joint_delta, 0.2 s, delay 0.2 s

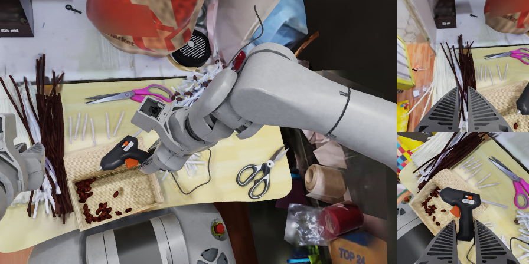R joints 21 -35 -102 -86 101 -67 0, 504 -64 106, 1 25 -97, 74 -66 -16, 40. L joints 10 58 67 -110 -127 45 63, 575 165 131, 44 -8 -89, -18 -98 0, 17. Camera 388 38 799, 21 -31 -93, -26 -93 26

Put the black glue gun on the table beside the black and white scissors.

R567421407419265587754460 L427444583579481494488501
